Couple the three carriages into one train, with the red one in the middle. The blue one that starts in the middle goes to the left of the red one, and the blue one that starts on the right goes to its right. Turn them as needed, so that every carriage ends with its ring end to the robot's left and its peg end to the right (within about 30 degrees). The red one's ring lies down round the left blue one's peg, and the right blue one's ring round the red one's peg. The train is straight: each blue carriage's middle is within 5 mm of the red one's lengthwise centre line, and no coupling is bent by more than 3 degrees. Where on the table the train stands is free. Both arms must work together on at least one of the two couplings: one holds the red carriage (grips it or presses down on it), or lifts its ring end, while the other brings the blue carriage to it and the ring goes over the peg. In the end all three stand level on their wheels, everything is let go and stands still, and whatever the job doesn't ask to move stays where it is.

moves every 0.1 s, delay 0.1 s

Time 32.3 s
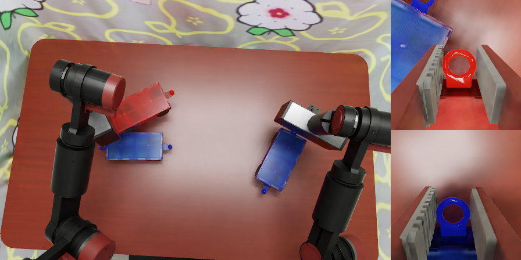C579 R569688288509598515588499452021e565650217 L448680289492600496454500589021e445638230

R495500498500492500490 L513500500500503500490
R496500498500494500490 L509500500
R496500498500494500490 L510499499500502500490
R495500497500492500490 L513500499500503500490
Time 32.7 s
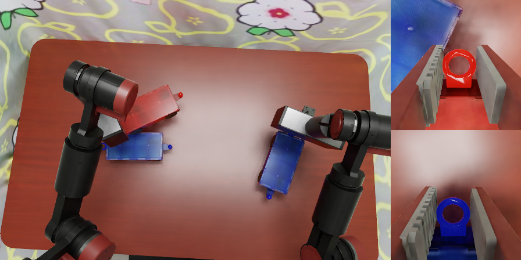C579 R567688287507598516593500463021e565651216 L452680288492600496457500590021e446637231

R494500497500491500490 L514500499e499499502
R494500498500491500490 L513499499500502500490e497499503
R497500499500495500490 L508500499
R497500499500495500490 L508500499500502500490
